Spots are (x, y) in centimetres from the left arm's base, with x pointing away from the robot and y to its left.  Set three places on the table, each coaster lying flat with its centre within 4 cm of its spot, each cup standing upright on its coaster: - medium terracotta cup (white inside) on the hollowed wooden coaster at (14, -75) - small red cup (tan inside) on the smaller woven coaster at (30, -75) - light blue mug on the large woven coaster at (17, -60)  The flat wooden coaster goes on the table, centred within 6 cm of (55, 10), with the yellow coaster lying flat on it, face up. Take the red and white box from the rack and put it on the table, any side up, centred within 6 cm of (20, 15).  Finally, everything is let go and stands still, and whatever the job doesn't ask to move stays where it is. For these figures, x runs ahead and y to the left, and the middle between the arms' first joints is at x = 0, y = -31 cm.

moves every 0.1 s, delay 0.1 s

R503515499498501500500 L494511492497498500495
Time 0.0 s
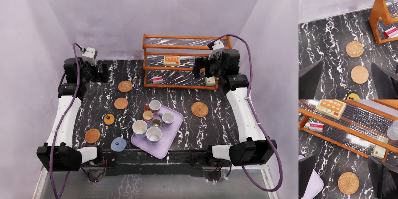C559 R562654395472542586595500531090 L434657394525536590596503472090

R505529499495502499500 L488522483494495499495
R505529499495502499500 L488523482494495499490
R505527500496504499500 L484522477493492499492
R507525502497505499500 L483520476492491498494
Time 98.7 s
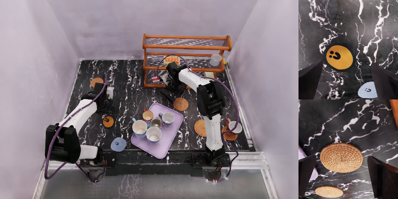C559 R537726393488599509565501576089 L435718363507592538599498485090

R502501498 L492512491
L493513490498498501500
L493513490497497501500
L492512491497497501500
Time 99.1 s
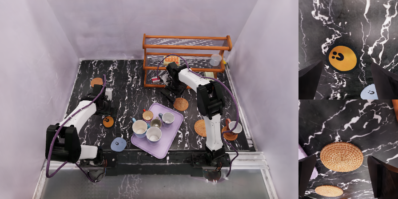C559 R537726393488599508564501577089 L433720363507592538599499486090

L492513491497497501500
L492515491497496501500
L493514490496497501500
L494510491496497501500
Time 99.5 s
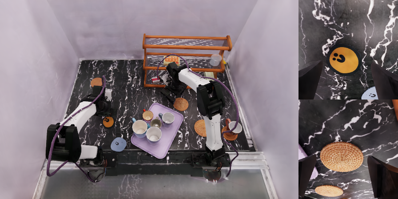C559 R537726393488599508564501577089 L432723363506592538599499487090

L494507491497497501500
L494506491497498501500
L495506490497498501500
L495506490496498501500
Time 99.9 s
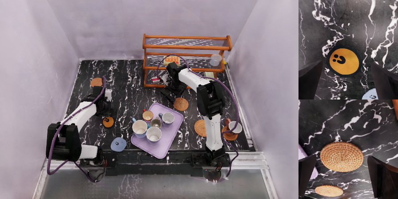C559 R537726393488599508564501577089 L432724363506592538599499487090

L495506489496498501500
L495506489496498501500
L495506489496498501500
L495506489496498501500
L495506489496498501500
L496505490497498501500
L497503492497499501500
L498501494
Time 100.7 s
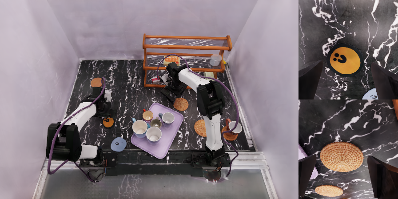C559 R537726393488599508564501577089 L431725362506593537599499488090

L498500496
L498500497
L498500497
L498500497
L498500497
L498500497
L498500497
L498499497
L498499498
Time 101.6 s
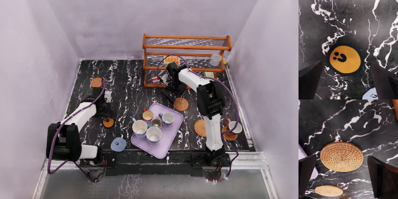C559 R537726393488599508564501577089 L431725361505593536599499488090

L499499499
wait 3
R497507501
R493514502501500499500
R493516501
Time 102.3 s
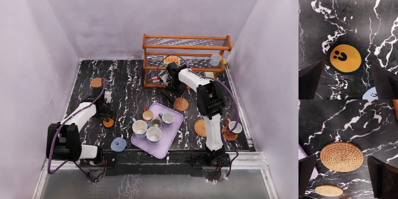C559 R537726393489599508564501577089 L431725360505594535599499489090

R495516501
R497513503
R499510506503502501500
R499510506503502502500 L499505503
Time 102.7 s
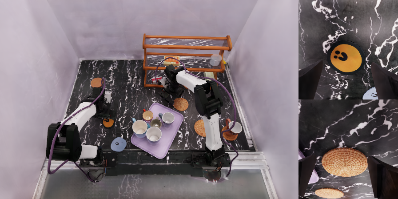C559 R536730391490599506563502578089 L431725360504594535599499489090

R499511505502502501500 L498512506501499501500
R499511506502502502500 L498514505
R499511506502502501500 L498516504
R500510504502502501500 L499514503
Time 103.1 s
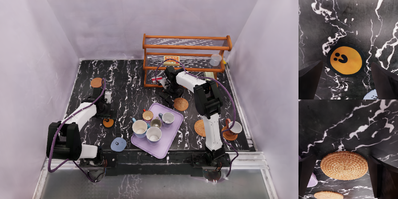C559 R536732391490599506563501578089 L431727361504593535599500489090

R501510503502502501500 L499512504
R505509498502502502500 L500512504
R508508493501502502500 L500513503
R511508488501502503500 L500513502
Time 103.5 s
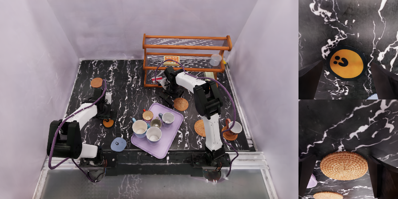C559 R536733391491599509562499578089 L430729361504593536599500489090

R513507486499503502500 L500512502
R515507484498502501500 L500511502
R513507487497502500500 L500508502
R513507488497502499500 L500507502
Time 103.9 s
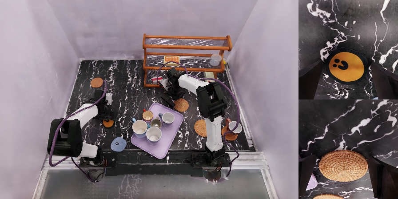C559 R537732389488599512563499578089 L430732361504593536599500489090

R514507487496501499500 L500506501
R515507485496501498500 L500506501
R517507484496501498500 L500506500
R518506483496502498500 L500506500
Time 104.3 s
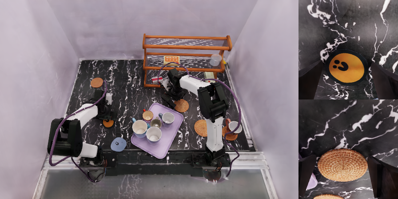C559 R538732388487598512563499578089 L431732362504593536599500489090

R516506485496502498500 L500506500
R514506488496502498500 L500506500
R512506490496502498500 L500506500
R512506491496502498500 L500506500
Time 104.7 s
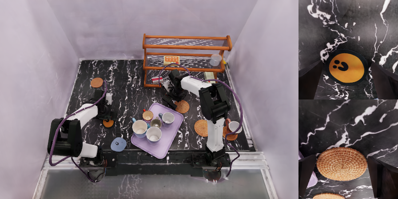C559 R539732387487598512563499578089 L431732362504593536599500489090

R512506491496502498500 L500506500
R512506490496502498500 L500505499
R512506490496502498500 L500505499
R512506491496502498500 L500505499
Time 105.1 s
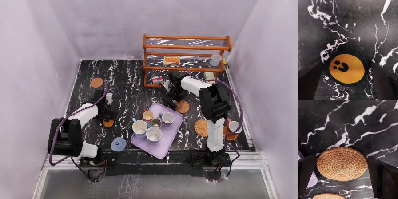C559 R539732387487598512563499578089 L430732362504593537599500489090

R512506491496502498500 L500504499
R512506490496502498500 L500502499
R512506490496502498500 L500502499
R512506490496502498500 L500502499
R512506491496502498500 L500502499499500500495
R512506490496502498500 L500502499499500500495
R512506491496502498500 L500502499499500500494
R512506491496502498500 L500502499499500500494
R512506490496502498500 L500502499499500500495
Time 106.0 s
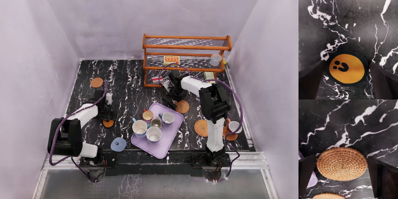C559 R539732387487598512563499578089 L430732362504593537599500489084

R512506490496502498500 L500502499499500500494
R512506491496502498500 L500502499499500500494
R512506491496502498500 L500502499499500500495
R512506491496502498500 L500502498499500500495
